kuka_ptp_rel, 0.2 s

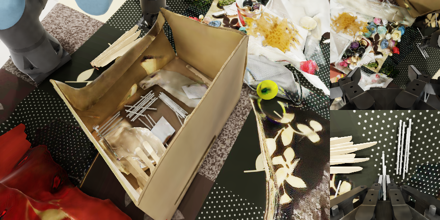R joints -145 -84 140 -146 -90 -139, 219 65 34, 0 0 -100, 11 99 0, 5. L joints -203 -118 115 -90 -90 19, 330 254 330, 2 -2 -100, -66 -75 0, 85. Camera 638 -353 615, -30 34 -89, 75 66 0

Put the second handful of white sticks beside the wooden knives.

R: PTP_REL {A1 3.28, A2 -0.39, A3 0.44, A4 0.15, A5 0.06, A6 3.87}
R: GRIP(0.4)
